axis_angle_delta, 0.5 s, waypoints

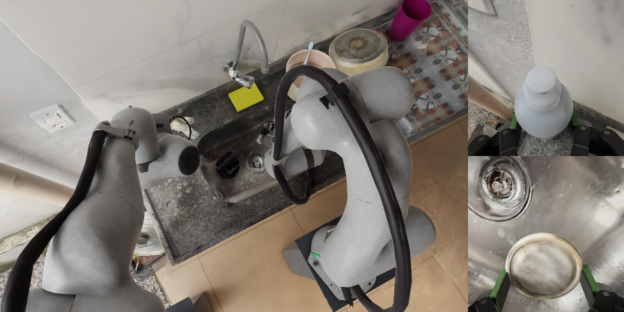R 361 -360 -121, -5 -3 -100, 64 -77 -1, 86. L 582 114 155, 67 39 -64, 49 -87 -1, 56. Camera 124 -13 1104, 25 -13 -96, -45 -89 0

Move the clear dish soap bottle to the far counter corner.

right position: 0.6 -0.2 -3.3; rotation: 0.16 -0.52 0.84 0.5; gripper: 4.7
left position: -0.2 0.1 0.0; rotation: -0.97 0.22 -0.02 0.5; gripper: 1.7
